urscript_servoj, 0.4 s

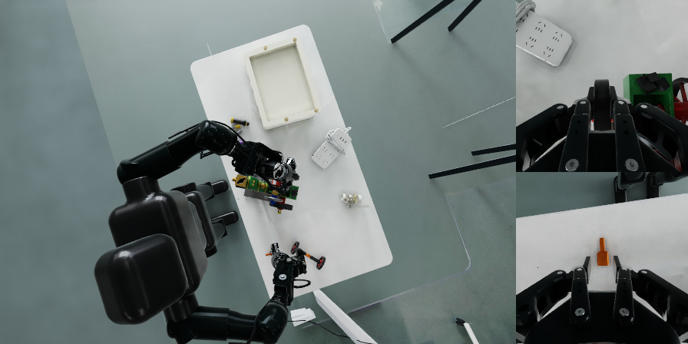R joints 83 -21 -42 71 -10 34 -28, 299 -244 41, -18 2 -98, 12 99 -1, 34. L joints -92 8 24 -63 -130 27 -15, 488 66 161, 40 -24 -89, -54 -84 -1, 21. Camera 334 84 1414, 1 4 -100, 95 -32 0
servoj([1.4524, -0.3745, -0.7377, 1.2326, -0.1809, 0.5883, -0.4894]) # right
rq_move(155) # right
servoj([-1.6036, 0.1480, 0.4236, -1.1079, -2.2635, 0.4792, -0.2597]) # left
rq_move(195) # left

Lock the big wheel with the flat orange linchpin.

servoj([1.4498, -0.3667, -0.7419, 1.2221, -0.1975, 0.5928, -0.4753]) # right
rq_move(156) # right
servoj([-1.6018, 0.1470, 0.4227, -1.1090, -2.2626, 0.4798, -0.2538]) # left
rq_move(255) # left
